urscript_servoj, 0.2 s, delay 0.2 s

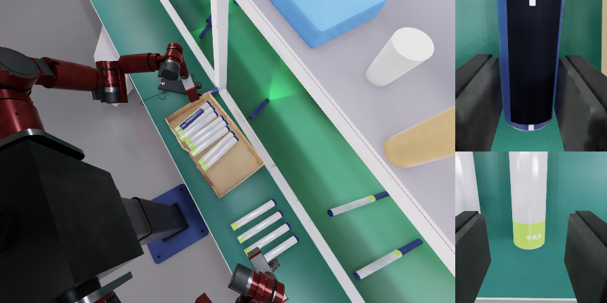R joints 135 -85 60 91 28 -125 -143, 383 -379 77, 6 0 -100, 1 -100 0, 38. L joints -121 -76 126 -84 -32 95 -27, 488 383 22, 6 -12 -99, -13 -99 11, 26. Camera 344 -169 940, 16 25 -96, 87 -49 2
servoj([2.3616, -1.4883, 1.0431, 1.5965, 0.4949, -2.1762, -2.4986]) # right
rq_move(131) # right
servoj([-2.1143, -1.3303, 2.1962, -1.4574, -0.5634, 1.6632, -0.4672]) # left
rq_move(171) # left

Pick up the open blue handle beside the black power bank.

rq_move(132) # right
servoj([-2.1180, -1.3217, 2.1899, -1.4924, -0.5729, 1.6951, -0.4781]) # left
rq_move(190) # left
